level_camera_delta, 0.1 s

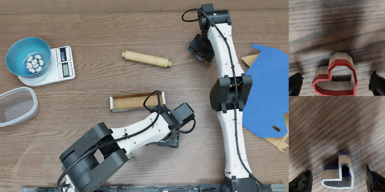R 219 881 505, -1 100 3, 81 3 -58, 54. L 45 883 163, -1 100 -2, 100 1 -9, 69. Camera 900, -1 93 36, 100 1 0

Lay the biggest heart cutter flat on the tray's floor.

R499502502502500501501 L500500501500500500501
